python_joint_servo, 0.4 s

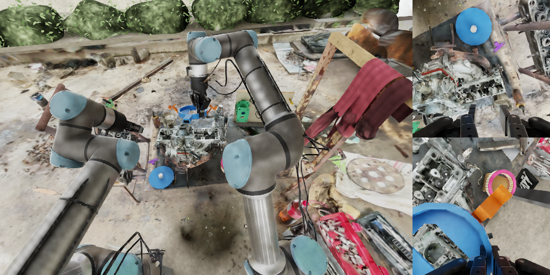R joints 105 -54 35 -49 -83 -108, 553 13 366, -37 2 -93, -79 -53 31, 9. L joints 75 -111 113 -124 -96 8, 479 285 377, 48 -23 -85, 42 91 0, 35. Camera -43 26 924, 63 -4 -77, -8 -100 -2
right.servo_j([1.831, -0.949, 0.604, -0.864, -1.455, -1.884])
right.gripper.move(0.009)
left.servo_j([1.305, -1.929, 1.975, -2.171, -1.668, 0.147])
left.gripper.move(0.035)

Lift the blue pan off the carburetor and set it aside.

right.servo_j([1.587, -1.198, 1.053, -1.233, -1.507, -1.451])
right.gripper.move(0.000)
left.gripper.move(0.034)
